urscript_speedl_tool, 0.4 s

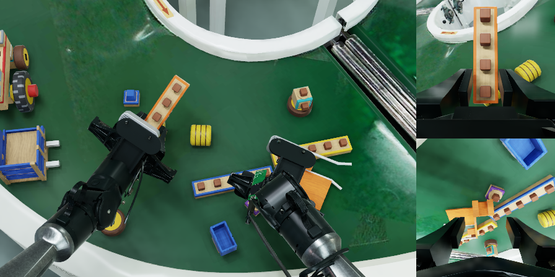R 115 933 331, 7 94 35, -91 -9 42, 64. L -101 884 452, 32 44 84, 82 32 -48, 30. Camera 1019, 0 90 43, 100 0 0

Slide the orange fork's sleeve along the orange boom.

speedl(in_tool([0.000, 0.002, 0.001, 0.01, -0.01, -0.01]), a=5) # right
rq_move(24) # right
speedl(in_tool([0.006, -0.008, -0.009, 0.06, 0.07, 0.38]), a=5) # left
rq_move(255) # left
